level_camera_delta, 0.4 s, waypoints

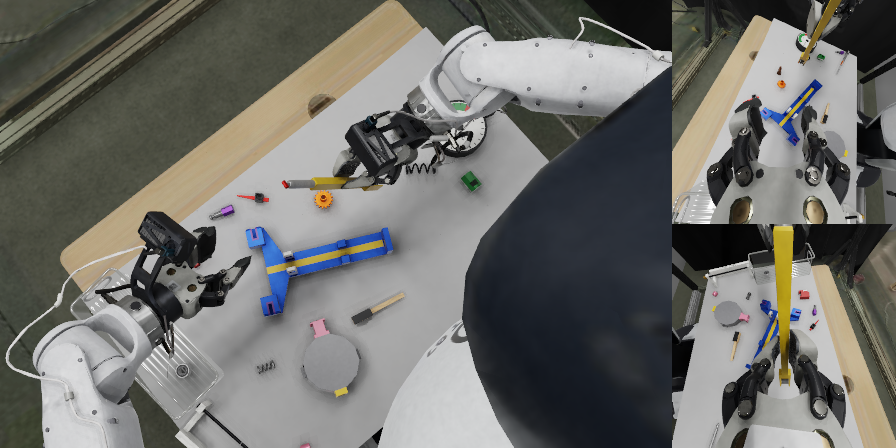R 11 879 227, -74 46 -49, -55 2 84, 12. L -153 873 123, 60 48 64, 79 -23 -57, 52. Camera 1082, 0 98 18, 100 0 0

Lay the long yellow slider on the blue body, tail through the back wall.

R495454458481499530488 L544506476524522494490
